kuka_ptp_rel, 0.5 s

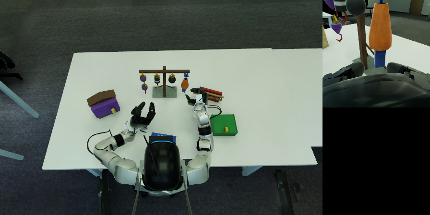R joints -42 -27 1 -2 29 71 -34, 428 -150 131, 65 73 -18, 75 -66 1, 34, tips -29 65 129, -30 106 124, -56 44 53. L joints -42 52 -70 -10 68 58 70, 317 64 214, 90 -40 18, -42 -70 57, 49, tips 27 54 123, 31 115 125, 53 41 49. Camera -126 -10 995, 48 1 -88, 0 -100 -2

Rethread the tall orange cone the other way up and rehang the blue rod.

R: PTP_REL {A1 0.10, A2 -0.04, A3 0.17, A4 0.09, A5 0.10, A6 -0.29, A7 -0.11}
R: GRIP(39.6)
L: GRIP(46.3)
